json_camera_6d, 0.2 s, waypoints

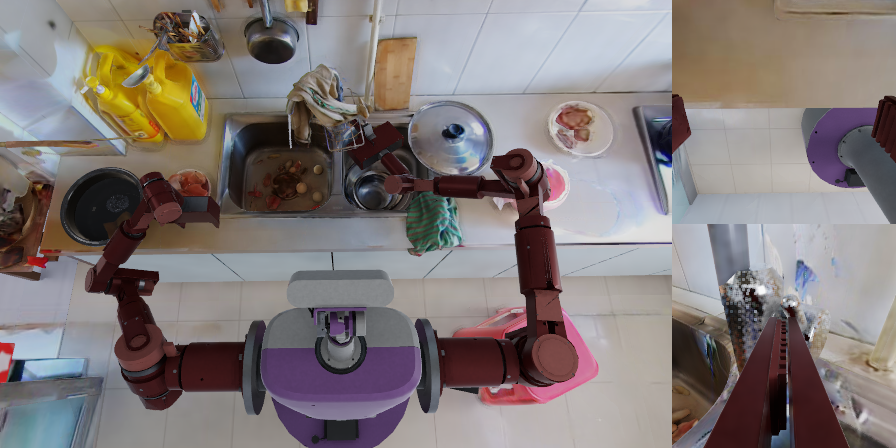R 61 -334 1308, -54 -73 43, 84 -52 17, 0. L -393 -1 1150, 2 31 95, 100 -1 -2, 92. Camera 1221, -1 -32 -95
{"right": {"position": [0.061, -0.334, 1.308], "rotation": [-0.100, -0.449, -0.888, 0.838, -0.519, 0.167], "gripper": 0.000}, "left": {"position": [-0.393, -0.001, 1.150], "rotation": [-0.002, -0.952, 0.306, 1.000, -0.009, -0.021], "gripper": 0.092}}

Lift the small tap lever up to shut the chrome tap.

{"right": {"position": [0.072, -0.324, 1.306], "rotation": [-0.099, -0.445, -0.890, 0.840, -0.517, 0.165], "gripper": 0.000}, "left": {"position": [-0.393, -0.001, 1.150], "rotation": [-0.003, -0.952, 0.306, 1.000, -0.010, -0.020], "gripper": 0.092}}
